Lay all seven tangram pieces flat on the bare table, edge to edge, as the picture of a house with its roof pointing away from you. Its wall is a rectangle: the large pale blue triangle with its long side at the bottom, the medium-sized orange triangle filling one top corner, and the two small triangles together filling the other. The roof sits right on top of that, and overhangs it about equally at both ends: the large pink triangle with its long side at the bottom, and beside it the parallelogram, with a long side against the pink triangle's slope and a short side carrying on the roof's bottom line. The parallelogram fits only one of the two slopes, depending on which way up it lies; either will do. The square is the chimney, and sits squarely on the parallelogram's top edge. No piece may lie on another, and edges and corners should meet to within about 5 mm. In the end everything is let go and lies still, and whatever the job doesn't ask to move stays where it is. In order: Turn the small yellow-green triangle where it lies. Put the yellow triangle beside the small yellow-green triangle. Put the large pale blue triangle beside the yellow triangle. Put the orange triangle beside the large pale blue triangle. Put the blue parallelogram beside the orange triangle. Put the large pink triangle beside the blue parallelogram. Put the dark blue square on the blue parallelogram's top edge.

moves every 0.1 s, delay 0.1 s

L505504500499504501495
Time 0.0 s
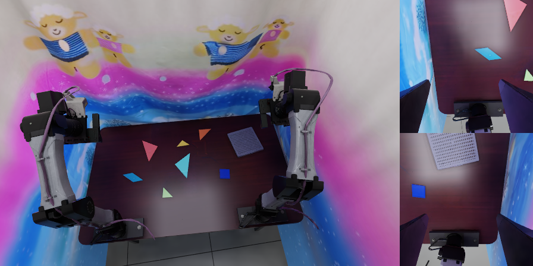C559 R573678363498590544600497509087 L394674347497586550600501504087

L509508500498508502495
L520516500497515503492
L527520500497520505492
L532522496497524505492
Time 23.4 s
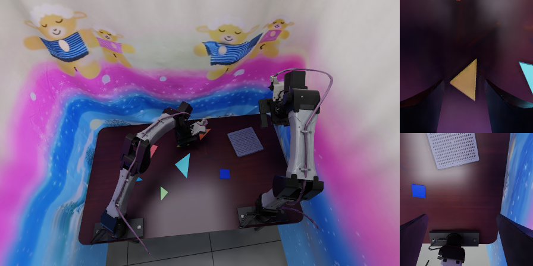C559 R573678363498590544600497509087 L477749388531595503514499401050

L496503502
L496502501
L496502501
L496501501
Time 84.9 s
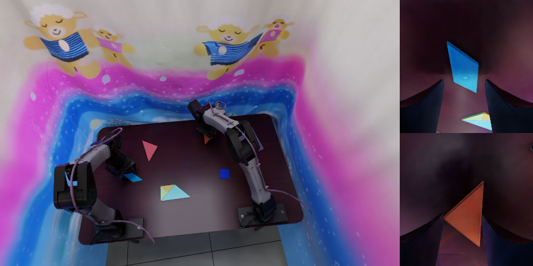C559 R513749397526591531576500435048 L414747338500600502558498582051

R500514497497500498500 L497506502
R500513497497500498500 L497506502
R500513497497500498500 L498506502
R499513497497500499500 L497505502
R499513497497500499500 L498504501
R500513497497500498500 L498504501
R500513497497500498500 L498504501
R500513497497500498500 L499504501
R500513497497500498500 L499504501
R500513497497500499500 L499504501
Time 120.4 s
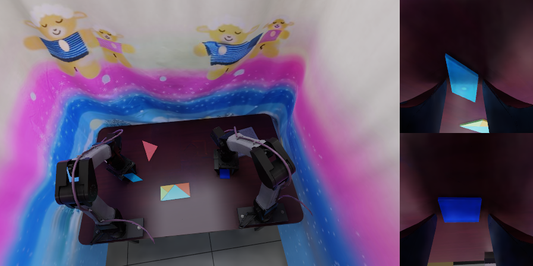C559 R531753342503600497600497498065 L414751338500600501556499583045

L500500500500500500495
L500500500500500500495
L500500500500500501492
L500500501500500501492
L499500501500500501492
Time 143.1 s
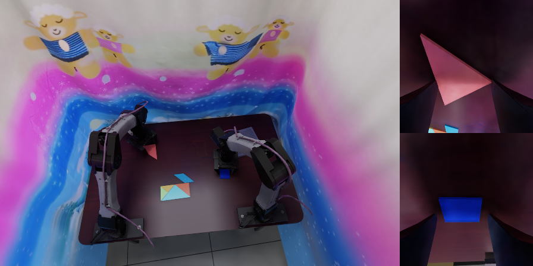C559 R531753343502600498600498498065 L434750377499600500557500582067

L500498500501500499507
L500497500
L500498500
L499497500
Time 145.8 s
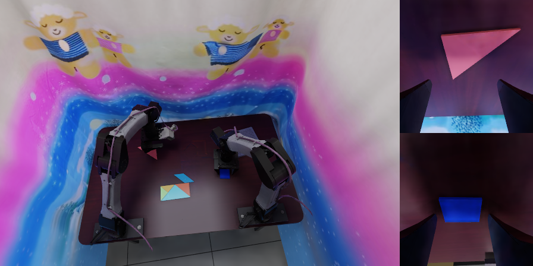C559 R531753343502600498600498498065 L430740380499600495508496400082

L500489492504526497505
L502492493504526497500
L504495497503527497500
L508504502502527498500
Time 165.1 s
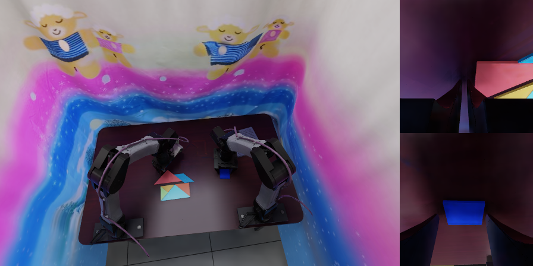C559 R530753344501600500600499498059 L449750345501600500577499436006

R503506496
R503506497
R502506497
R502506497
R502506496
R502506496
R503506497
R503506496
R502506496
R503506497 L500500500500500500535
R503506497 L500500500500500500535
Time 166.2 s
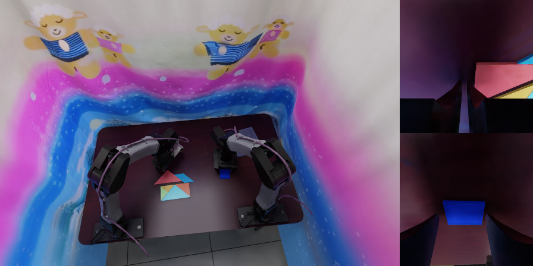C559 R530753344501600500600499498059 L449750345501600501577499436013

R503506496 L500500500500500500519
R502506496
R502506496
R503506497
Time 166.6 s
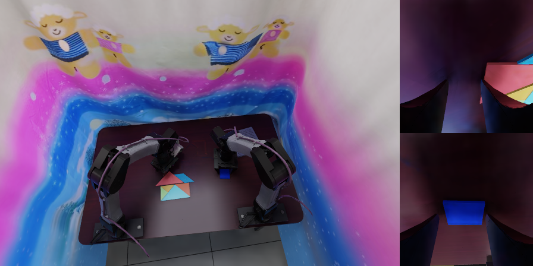C559 R530753344501600500600499498059 L449750345501600501577499436040

R503506497
R502506496
R502506496
R503506497
R503506496
R502506497
R502506496
R503506496
R503506496
R502506496
R502506496
R503506497
R502506497
R502506496 L500500500500500500509
R503506496 L500500500500500500509
R503506496 L500500500499500500505
R503506496
R502506497
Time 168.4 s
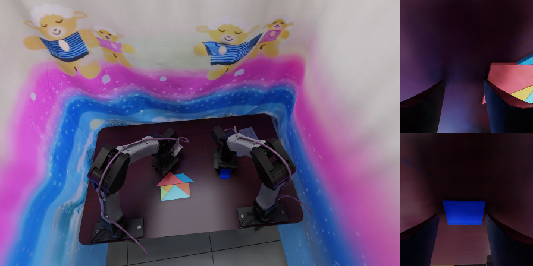C559 R530753344501600500600499498059 L449750345501600500577499436049

R502506497
R502506497
R502505497
R502505497
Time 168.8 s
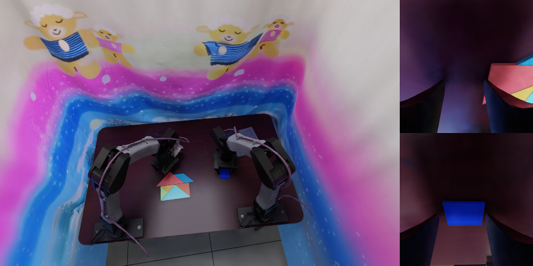C559 R530753344501600500600499498059 L449751345501600500577499436049

R502505497
R502505497
R502505497
R502504497
R502502498 L500499502
L500499502
L501499502
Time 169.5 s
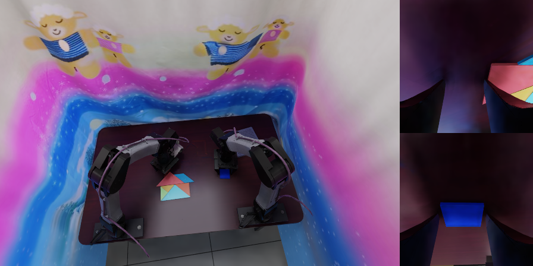C559 R530754343502600498600498498059 L449751345501600500577499436049

L500499502
L500499502
L500499502
R502504498499500499500 L504486508505500497495
R503507496498500499500 L508472514510500494495
R503507496 L508472514510500494500
R503506496 L501469514509498495500
R503506496 L493471512506497497500
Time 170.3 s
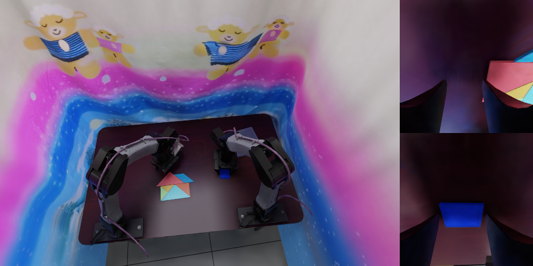C559 R530754343502600498600498498059 L450748347503600504577500436044

R503506496 L482468511503494498540
R503506496 L473463515503491498540
R503506496 L475463516504492498523
R502504497 L475462515505493498500
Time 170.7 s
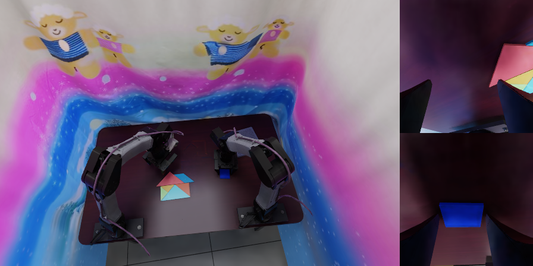C559 R530754343502600498600498498059 L444741348502600502581500442083

R501502499499500500500 L472462512504494499500
R500501500 L472464511504494499500
L471462511504493499500
L470461508504493499500
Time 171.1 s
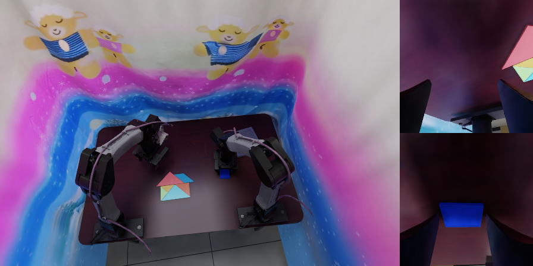C559 R530754343502600498600498498059 L435733349500600499586499449084

L471463508505494499500
L471462507505494499500
L469462505504493499500
L472466504504494499500
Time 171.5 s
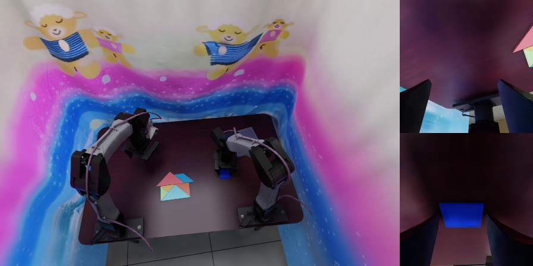C559 R530754343502600498600498498059 L426724350500600496590498457084

L479473504505493499500
L485479502505492499500
L492492501505490500500
L498500501505489500500
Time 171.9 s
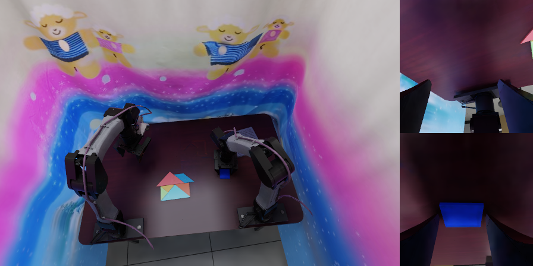C559 R530754343502600498600498498059 L420719350500600495593498464084

L501502499504490500500
L502505497503490500500
L502505497503491500500
L502505497503492500500
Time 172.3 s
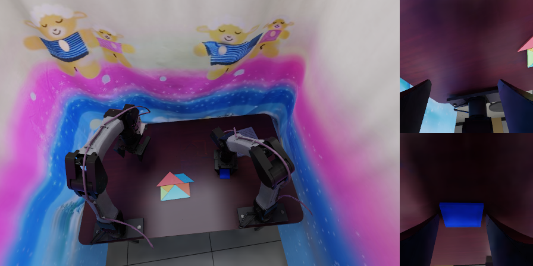C559 R530754343502600498600498498059 L420722351500600497596499472084

L502503497502493500500
L502503497502493500500
L502504498502493500500
L502504497502494500500
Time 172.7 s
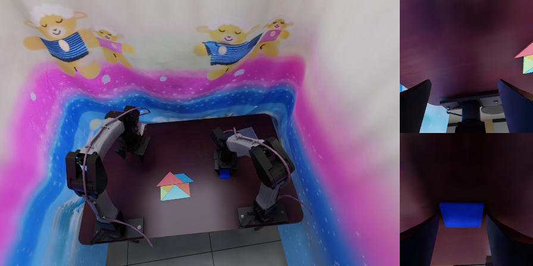C559 R530754343502600498600498498059 L421724351500600497598499478084

L502503497502496500500
L502502497
L501500497
L501499497
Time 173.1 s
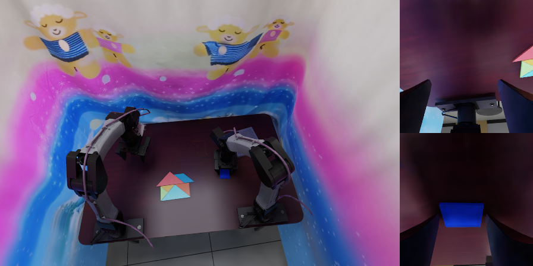C559 R530754343502600498600498498059 L421726351500600497598499482084

L501499497
L501498498
L501498498
L501498498
L501498498
L501498498
L501498498
L501497498
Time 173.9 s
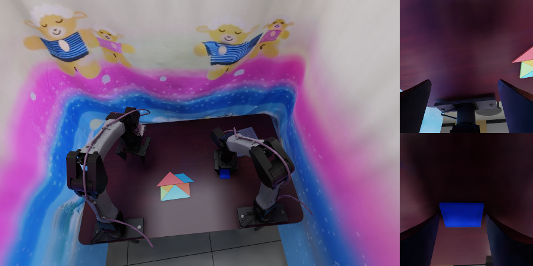C559 R530754343502600498600498498059 L421726350500600497598499483084

L501496498
L500496500
L500497500
L500497500
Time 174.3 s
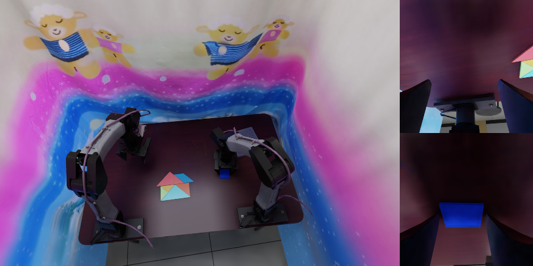C559 R530754343502600498600498498059 L422726350500600498598499483084

L500497500
R501501500500500500495 L500497500
R501501500500500500495 L499497500
R500501500500500500492 L499497500
R500501500500500500492
R500501500500500500492
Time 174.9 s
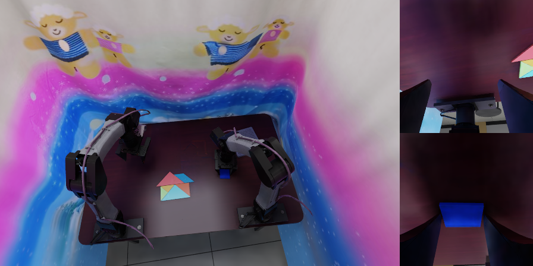C559 R530754343502600498600498498052 L422725350500600499598499483084

R500501500500501500492
R500501500500501500492
R500501500500500500492
R500501500500500500495
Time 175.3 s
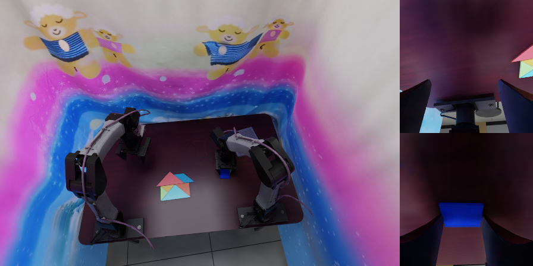C559 R530754343502600498600498498047 L422725350500600499598499483084

R500501500500500500506
R496490507505501503500
R492478514510501506500
R488470512507500505500
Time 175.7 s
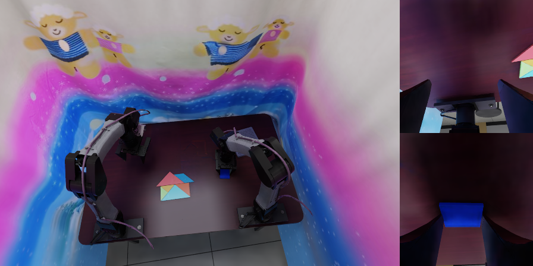C559 R530754343502600498600498498047 L422725350500600499598500483084

R486463509504499503500
R473464513502499502500
R460468518503498502500
R464478517502500502500
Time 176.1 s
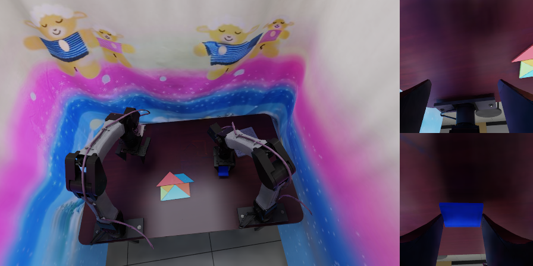C559 R526746345502600499600498500047 L422725350500600499598500483084

R464485515501501501500
R462486513501501501500
R461487514
R458488514503500502500
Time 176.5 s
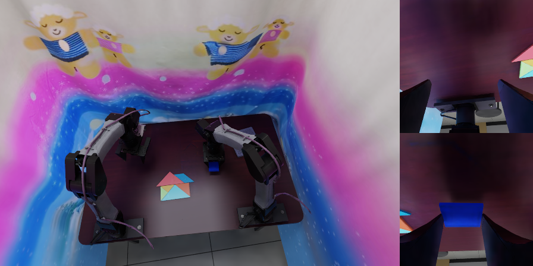C559 R515744349503600497600497503047 L422725350500600499598500483084

R457489513
R456491512502501502500
R455491510502501502500
R454491509502501502500
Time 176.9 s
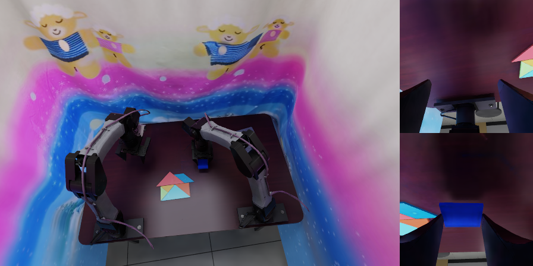C559 R502743352503600497600497505047 L422725350500600499598500483084

R453491508503501503500
R453491505503501503500
R453490503502501503500
R454491502502501502500
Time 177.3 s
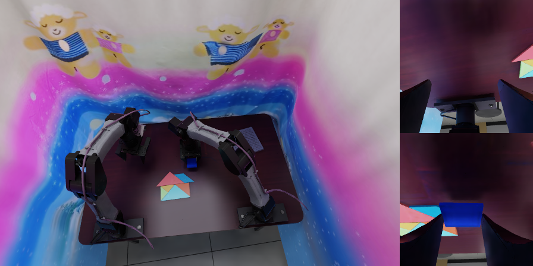C559 R488743354503600497600497507047 L422725350500600499598500483084

R459495501502500502500
R464499500502500503500
R476505499502500503500
R485507498
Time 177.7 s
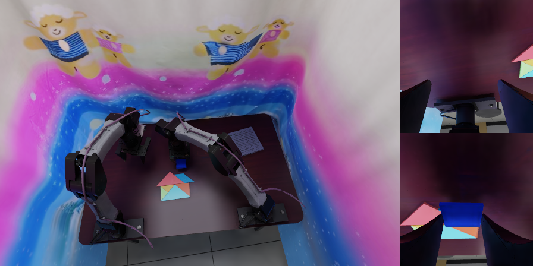C559 R477745354503600497599497510047 L422725350500600499598500483084

R491505499501500502500
R494507497
R496509496500499500500
R497510495
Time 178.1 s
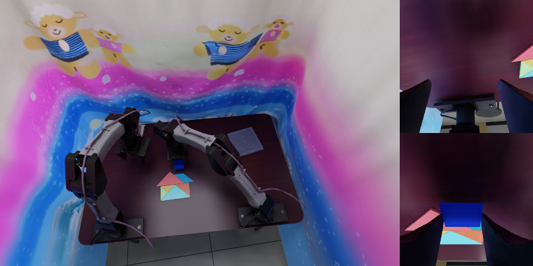C559 R474748354501600499599499510047 L422725350500600499598500483084

R498507495
R498506496
R498506496500499500500
R498505496
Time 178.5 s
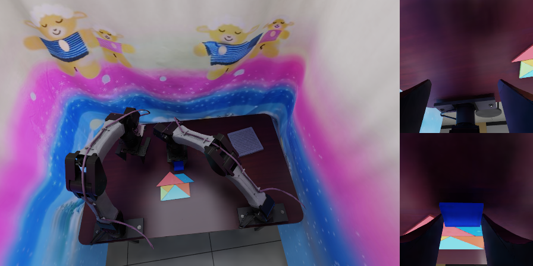C559 R474751354501600499599499511047 L422725350500600499598500483084

R498505495
R498504496
R498502496
R499500497
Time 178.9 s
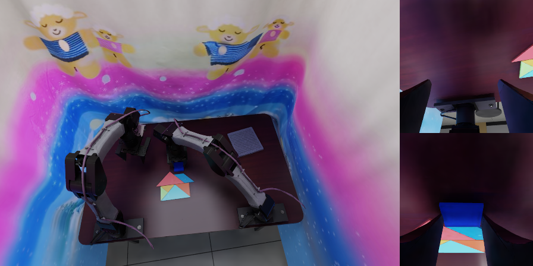C559 R473753353502600499599499511047 L422725350500600499598500483084

R499499497
R499499497
R499499497
R498499497
R498499497
R498499497
R498498498
R498498497
R498498497
R498498497
R498498498
R498500495
R497502493500499500500
R498502493
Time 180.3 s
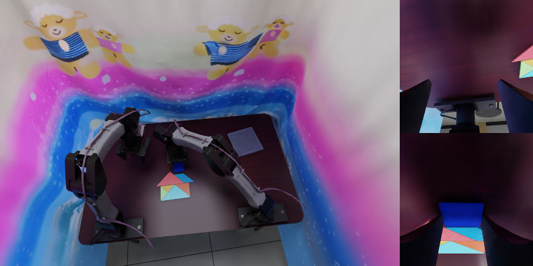C559 R473753353502600498599498512047 L422725350500600499598500483084

R497501494500499500500
R498500496
R499499497
R499499498
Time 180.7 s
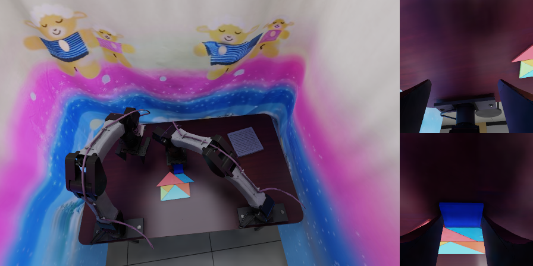C559 R473754351502600498599498513047 L422725350500600499598500483084

R499499498
R499499498
R499499498
R499499498
R499499498
R499499498
R499499498
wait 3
R499499499
R499499499
R499499498
R499498498
R499499498
R499499498
R499499498
R499499498
R499499498
R499499498
R499499498
R499499498
R499499498
R499499498
R499499499
hold
hold
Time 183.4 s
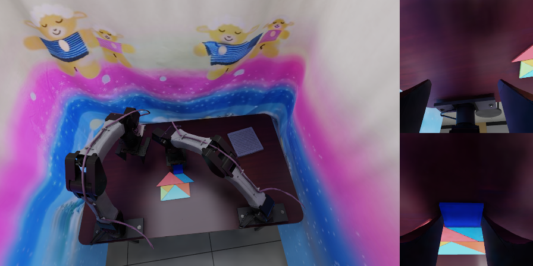C559 R472754351502600499599498513047 L422725350500600499598500483084

hold
hold
R501499501500500500514
R501499501500500500507
R501499501
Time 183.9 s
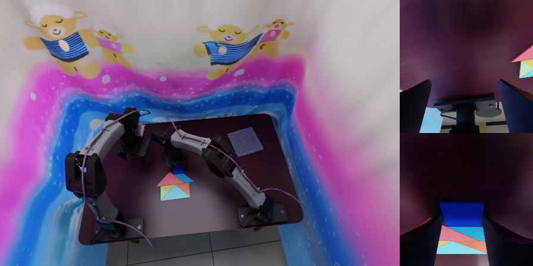C559 R472754350502600498599498513054 L422725350500600499598500483084

R502499502
R501499502
R501499503
R501499503
R496479506503500505500
R490460510507500509500
R503446509505499506500
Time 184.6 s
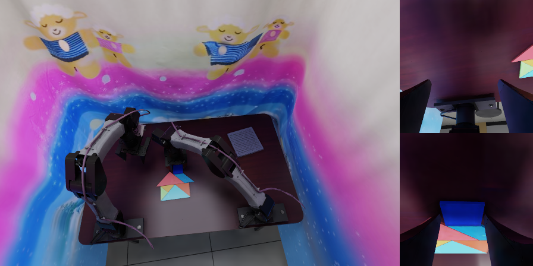C559 R472754350502600498599498513055 L422725350500600499598500483084

R516434508502498503500
R525439512502497502530
R526449520503495504530
R534457524502495503517
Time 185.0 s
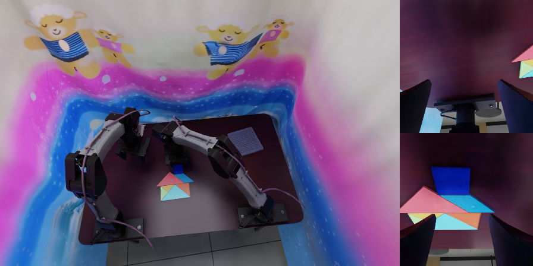C559 R477741348504600496599497515075 L422725350500600499598500483084

R526467521502496503500
R528472519503494503500
R534475516502493502500
R538476515502493502500
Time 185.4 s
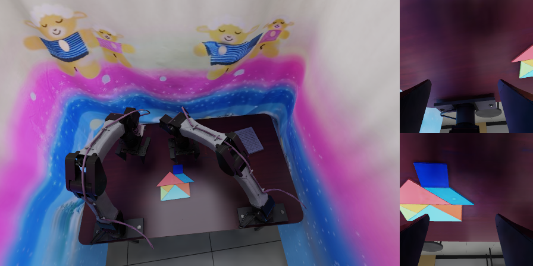C559 R485735352504600496598497518084 L422725350500600499598500483084

R542479518502493502500
R545483518502492502500
R537486516502493502500
R538487516503492503500
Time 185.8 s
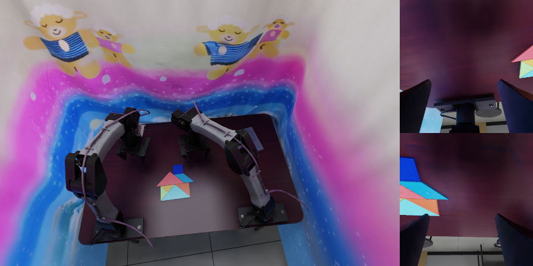C559 R498732355506600494597496522084 L422725350500600499598500483084

R540487515504491503500
R535487513504492503500
R537486513504492503500
R541488512504492503500
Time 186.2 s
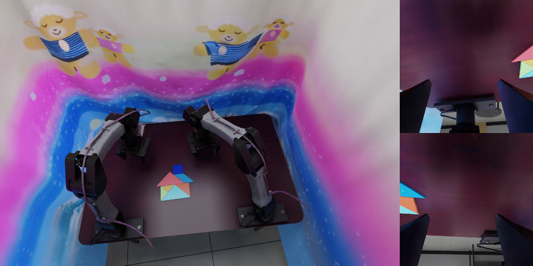C559 R509732357505600494596497528084 L422725350500600499598500483084

R535488510503493502500
R536488510504492503500
R536489508504492502500
R535489507503493502500
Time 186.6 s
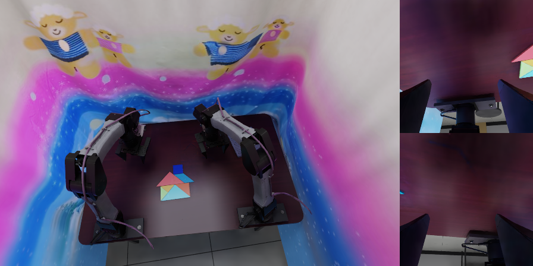C559 R519731358505600494594498533084 L422725350500600499598500483084

R531489508504493502500
R526490507504493502500
R524490506504494502500
R522490506504495502500
